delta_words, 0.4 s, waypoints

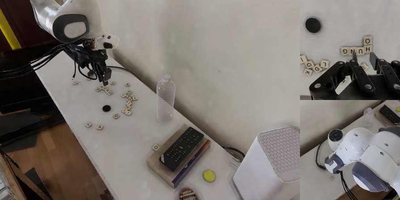R -215 527 656, 0 100 -1, -67 1 75, 33. Camera 575, -2 70 71, 100 3 0

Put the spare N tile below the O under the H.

R right 91 down 5 away 24 cw 21 open 1
